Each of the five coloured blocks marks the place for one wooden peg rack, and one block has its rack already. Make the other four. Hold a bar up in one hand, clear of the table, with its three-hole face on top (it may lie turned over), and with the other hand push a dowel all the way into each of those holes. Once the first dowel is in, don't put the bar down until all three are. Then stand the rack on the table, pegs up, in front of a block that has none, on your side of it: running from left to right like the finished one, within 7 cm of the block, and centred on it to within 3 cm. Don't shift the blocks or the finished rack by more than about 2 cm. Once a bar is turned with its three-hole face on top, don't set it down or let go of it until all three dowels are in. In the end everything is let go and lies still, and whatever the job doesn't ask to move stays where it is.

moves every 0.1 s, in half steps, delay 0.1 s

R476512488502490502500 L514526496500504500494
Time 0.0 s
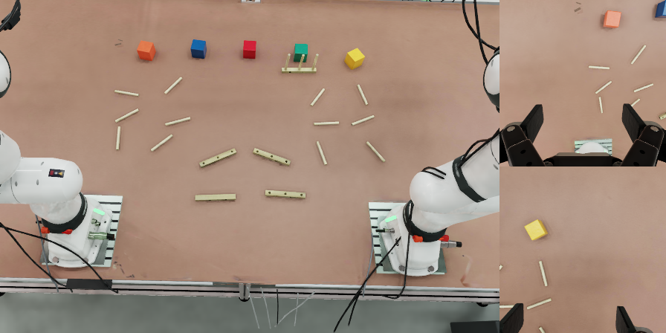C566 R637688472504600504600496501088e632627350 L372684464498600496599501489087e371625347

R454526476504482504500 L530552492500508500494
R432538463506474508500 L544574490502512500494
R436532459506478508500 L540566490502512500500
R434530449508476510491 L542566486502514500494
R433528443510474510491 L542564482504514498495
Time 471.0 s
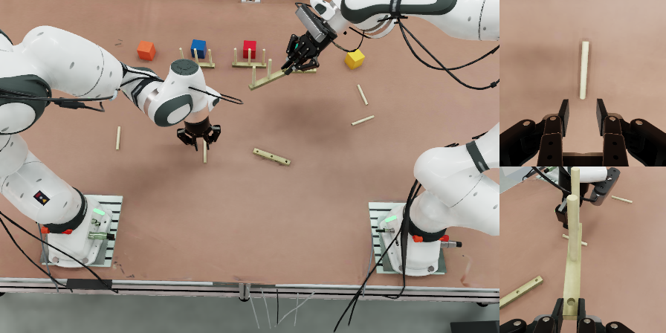C566 R530733434436568464452501588017e653647380 L464775387503599486599499510034e392628346

L494488490520506502500
L496486490520506500500
L496486490520506500500
L498484492518506498500
L500480496514504498500
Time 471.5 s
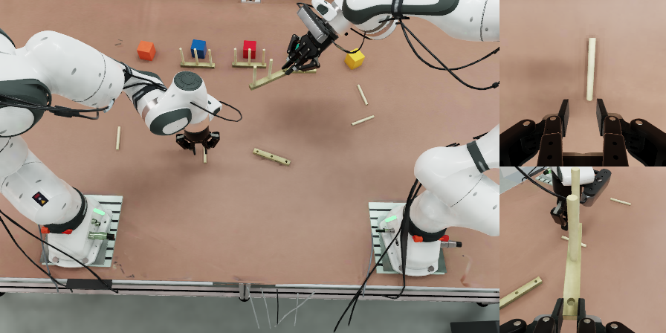C566 R530733434435567465452500588017e654646379 L463778385498600494600502508034e393628345

L502478500512504496500
L504474504510502494500
L504474504510502494500
L504474504510502494500
L504474504510502494500
L504474504510502494500
L504474504510502494500
L504474504510502494500
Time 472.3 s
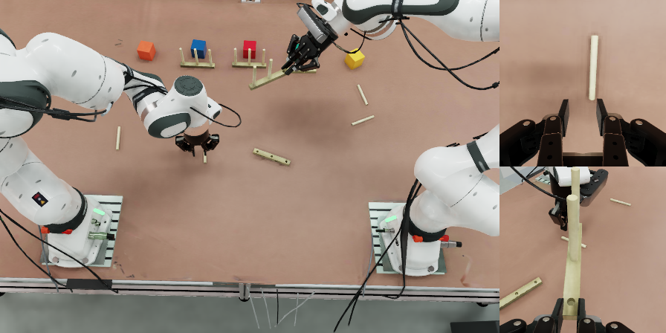C566 R530733434434567465452500588017e654647379 L462778384498600496600503507034e392628345

L502476502508502496500
L500482502
L500490502
L500498504
L500502504
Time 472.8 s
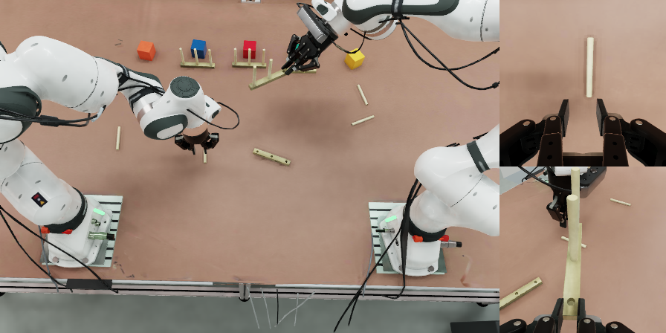C566 R530733434434567465452500588017e654647379 L463775384500600500600500506034e390627341

L500504504
L500504504
L502504504
L502502504
L502502504
L502502504
L502502504
L502502504
L508524518
L514542530
L518552534
L520564528
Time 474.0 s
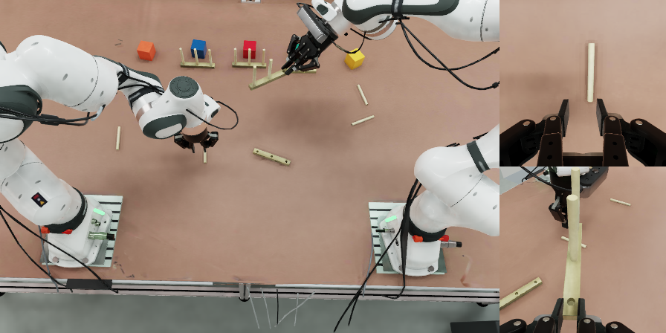C566 R530733434434567465452500588017e654647379 L462776386500600501600500506034e391627343

L524564522
L524560516
L524548512
L522542510
L518536508
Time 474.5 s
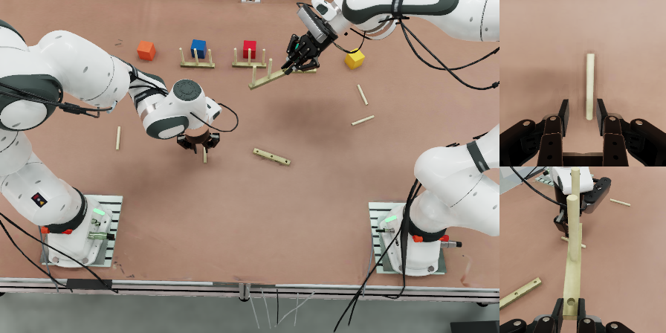C566 R530732434434567465452499588017e654647379 L463784389500600501600500506034e396630349

L516532506
L514530506
L514530506
L514528506
L516526506
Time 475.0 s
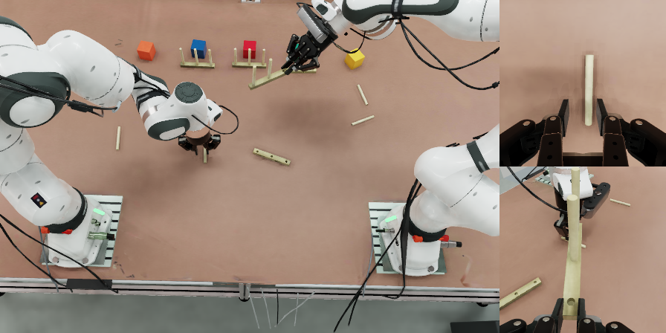C566 R530732434434567465452499588017e654647380 L463787389500600501600500506034e398632352

L516524506
L514522506
L514522506
L514520506
L514520506
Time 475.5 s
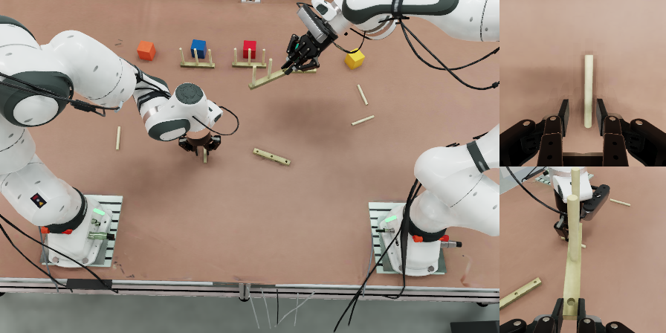C566 R530732434434567465452499588017e654647380 L463788389500600501600500506034e399632353

L514522506
L514520506
L512520506
L512520506
L512518508
L514518506
L514518506
L514518506
L514518506
L512518506
L512518506
L508514504
L506508502
L504504502
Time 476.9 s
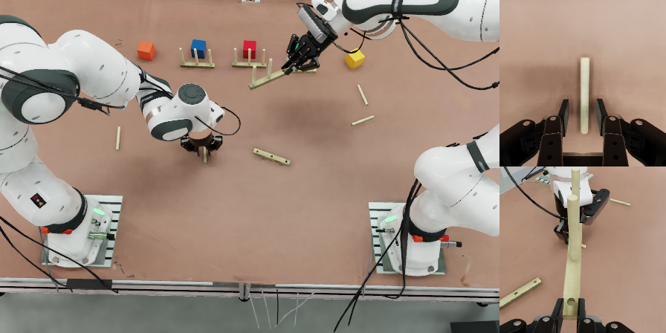C566 R530733434434567465452499588017e654647380 L465790390499600500600501506034e401634354

L504502502
hold
hold
hold
hold
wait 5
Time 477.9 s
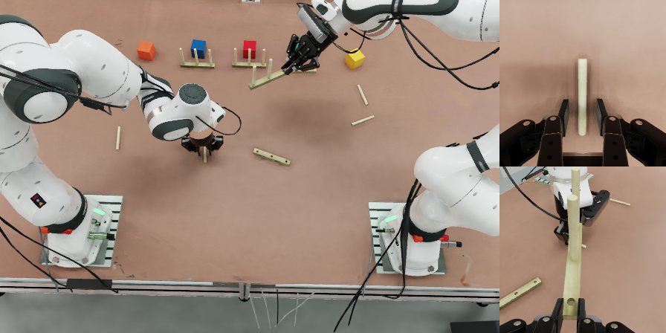C566 R530733434434567465452499588017e654647380 L465790390500600500600500506034e401634355

hold
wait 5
L498500500500500500465
L498500500500500500465
L498500500500500500466
L498500500500500500481
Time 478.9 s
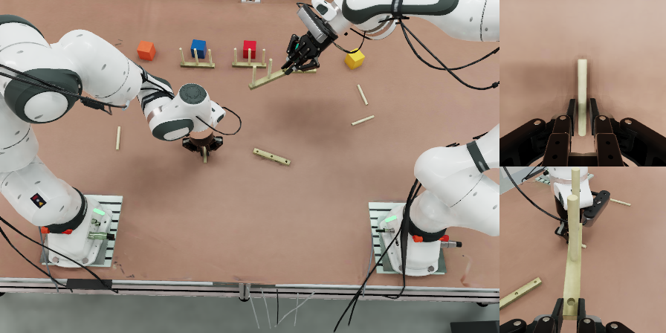C566 R530732434434567465452499588017e654647380 L465790390500600500600500506013e401634355

L500500500500500500492
L500500498500500500492
L500500498500500500492
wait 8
L500470502
L500440506498500498492
L500412508
L502394520488496494492
L502386534480496488492
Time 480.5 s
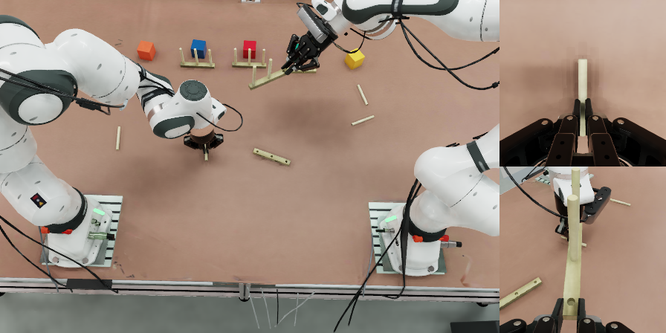C566 R530732434434567465452500588017e654647380 L467786391500600499600500508008e399633353

L500400538478496486492
L504412548474494484492
L510422550468494482492
L516432546468494480492
L522430550466494478492
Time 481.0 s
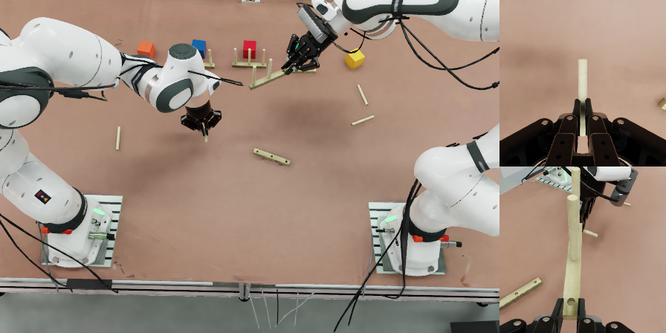C566 R530732434434567465452500588017e654647380 L467770400508599487599494514008e391629349

L525428554466494476492
L528434550466494476492
L535434554464494474492
L541434556462494472492
L544440550466494472492
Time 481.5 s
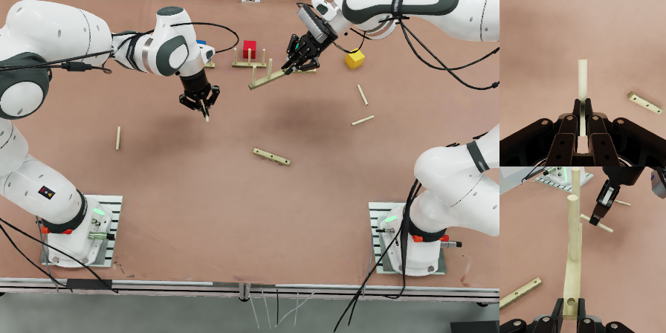C566 R530732434434567465452500588017e654647380 L469758411520594471596487523008e389629353

L549436552464494470492
L553432553464494468492
L554436547466494470492
L560430549466494468492
L566424547464494466492
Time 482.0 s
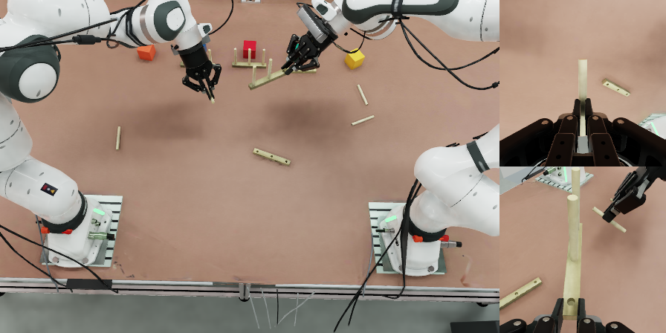C566 R530732434434567465452500588017e654647380 L474747420533584457592481533008e390633362

L562428541468494466492
L568424543466494466492
L572420543464492464492
L568422537468492468492
L574420539466490468492
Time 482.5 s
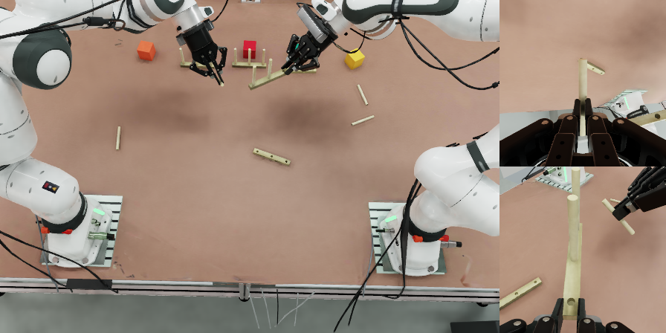C566 R530732434434567465452500588017e654647380 L482737427546570445587476543008e391639372

L580414537464488468492
L578414531466490468492
L582412531466490466492
L584408531466490466492
L582408529466490466492
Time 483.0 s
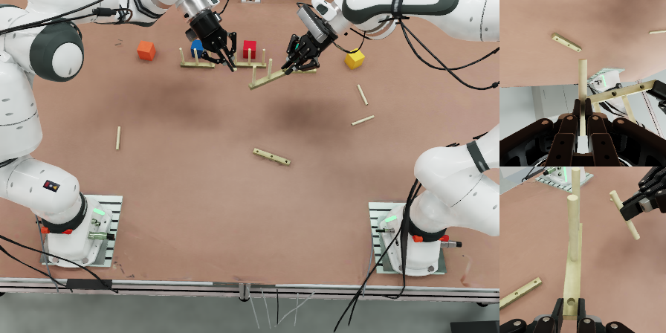C566 R530732434434567464452500588017e654647380 L493727432557553438581475553008e392646380

L582404531466488466492
L582400533464488464492
L576402531466490466492
L578400531466490466492
L580398531466488464492
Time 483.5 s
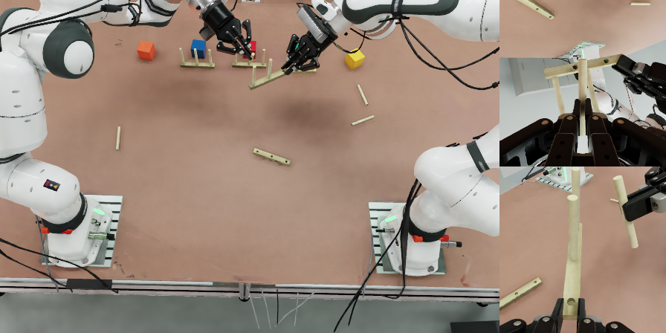C566 R530732434434567464452500588017e654647380 L506717435567534435574477564008e394653387

L566410527472490468492
L564424515476492470492
L562436507480494474492
L566450493486494476492
L568464483490494480492
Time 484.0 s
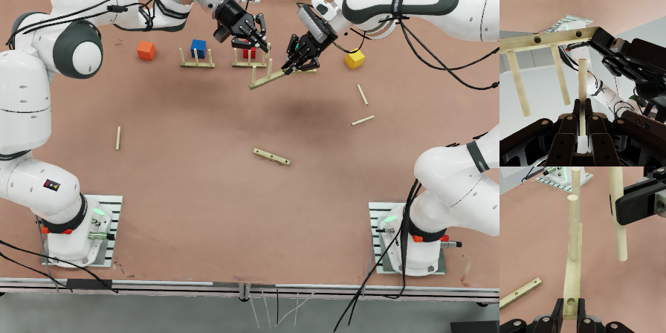C566 R530732434434567464452500588017e654647380 L517710435573519434569479570008e397658390

L568474479494494482492
L562478479496494484492
L546476490496494484492
L534478498496494484492
L524480504496494484492
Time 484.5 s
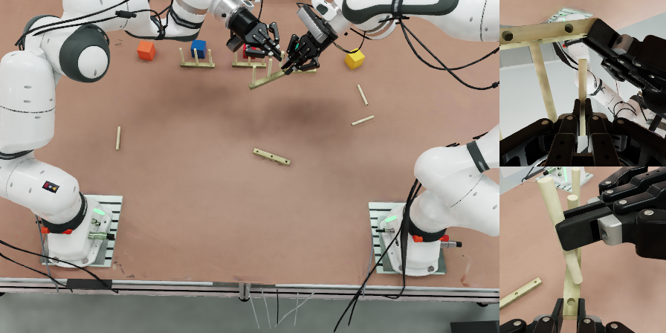C566 R530732434434567464452500588017e654647380 L527712429573516433569480570008e401660390

L520484510496494484492
L518486510498494484492
L516480512498494484492
L516480512500494482492
L514480512500494482492
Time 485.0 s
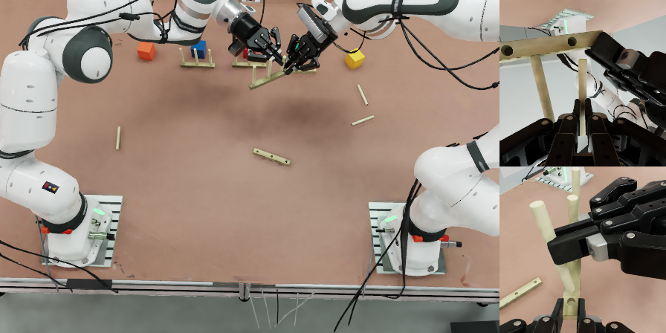C566 R530732434434567464452500588017e654647380 L528715428572516433569482570008e401662391

L514480514500494482492
L514482512500494482492
L514484512502494482492
L514482512502494482492
L514480512502494484492
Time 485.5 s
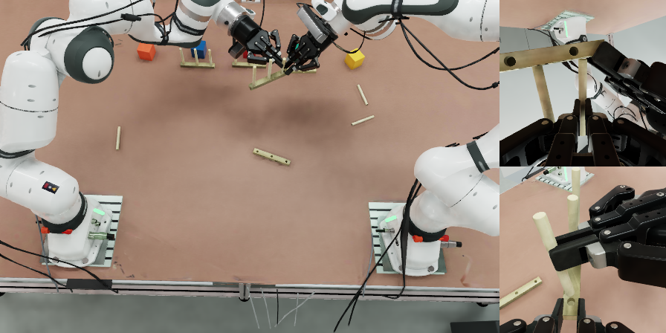C566 R530733434435567465452500588017e654647380 L528717428573515433569481570008e402663391

L514478512500494484492
L514478512500494484492
L514478512500494484492
L514478512500494484492
L514478512500494484492
L512478512500494486492
L506480508500496488492
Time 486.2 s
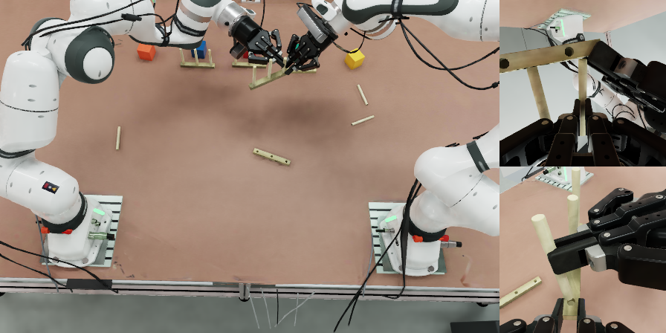C566 R530733434435567465452500588017e654647380 L529717429574513434567479571008e402663392

L502482506500498492492
L500484506
L498484504
L498484504
L498484504
L498484504
L498484504
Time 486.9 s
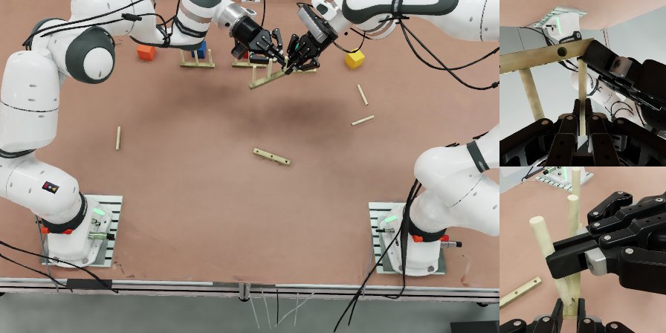C566 R530733434435567465452500588017e654647380 L530716429575511435566477572008e402664392

L498486504
L498490504
L498496502
L498498502
hold
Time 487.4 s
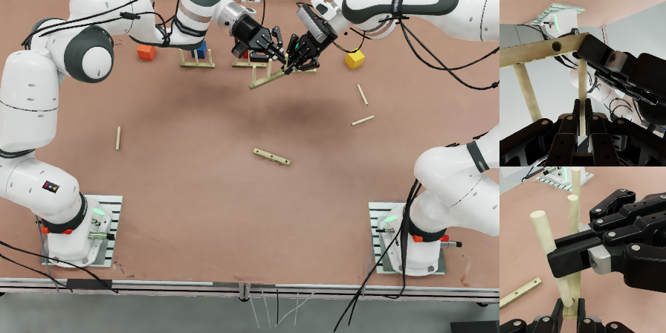C566 R530732434435567465452499588017e654647380 L530715430575510435565476572008e401664392

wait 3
L496502502
L496504504
L496506502502500502492
L498508502
L498510500
L498512498
L498512498
L498514498504500504492
L498514498
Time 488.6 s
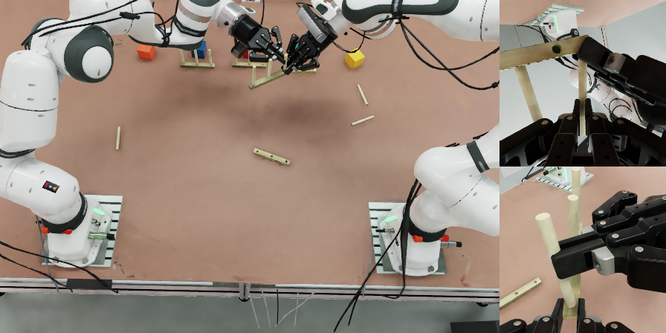C566 R530732434435567464452500588017e654647380 L529715430576510435565476572008e401664392

L498514498
L498514496
L498516496
L498518496
L498518494
L498516494
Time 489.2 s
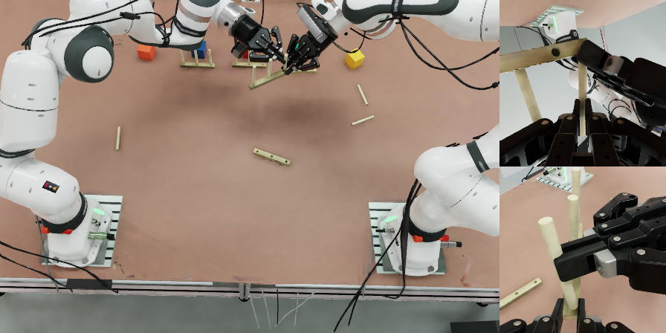C566 R530732434435567464452500588017e654647380 L529716431576510436564476572008e401664392

L498514494
L498514494
L498514494
L498514494
L498512494
L496510494
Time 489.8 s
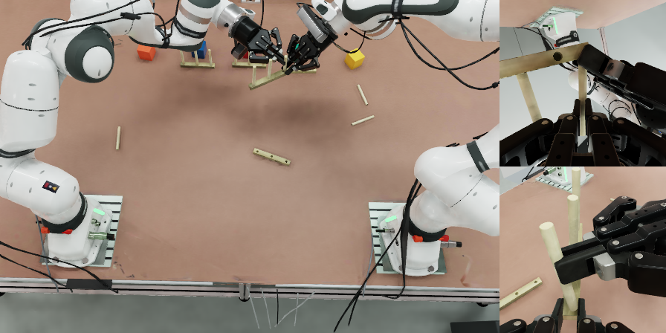C566 R530733434435567464452500588017e654647380 L530717430576510436564476573008e401664392

L496508494
L494508494
L494508494
L494508494
L494508492
L492508492
L492508490
L492508490
L492508488
L492508490
L492508490
L492508490
L492508490
L492508490
L492508490
L492508492
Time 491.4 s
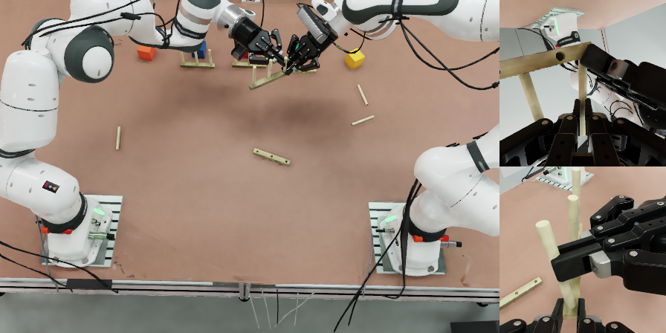C566 R530733434435567464452500588017e654647380 L529717430576511436565475572008e401664392

L494508494
L494506496
L494506496
L494506496
L494506496
L496506496
L496506496
L496506496
L496506496
L496506496
L496504496
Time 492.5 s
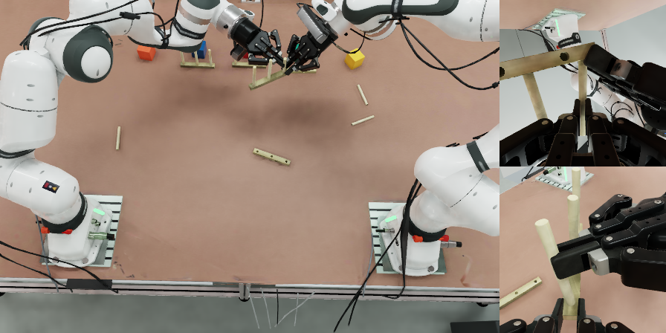C566 R530733434434567465452500588017e654647380 L529718429576512436565476572008e401663392

L498502496
L498502498
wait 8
L500502502492500502492
L500500506486500504492
L502500508478500506492
L502500512472500506492
L504498516468502506492
